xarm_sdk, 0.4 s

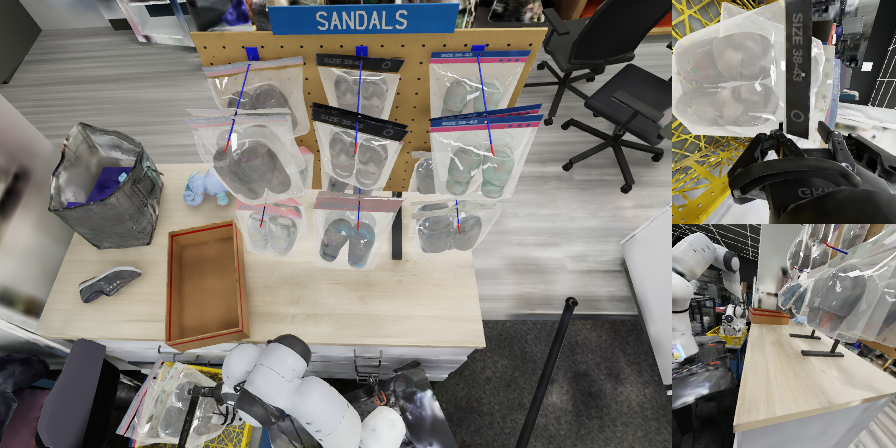R 392 505 -82, 36 83 -42, 12 41 91, 62. Camera 10 -1 1447, 48 -12 -87, -35 -94 -6
arm.set_servo_cartesian([391.8, 504.6, -81.7, 115.0, 2.5, 158.0])
arm.set_gripper_position(604)

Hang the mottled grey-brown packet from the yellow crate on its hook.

arm.set_servo_cartesian([397.8, 517.7, -95.1, 114.7, 3.1, 158.1])
arm.set_gripper_position(569)
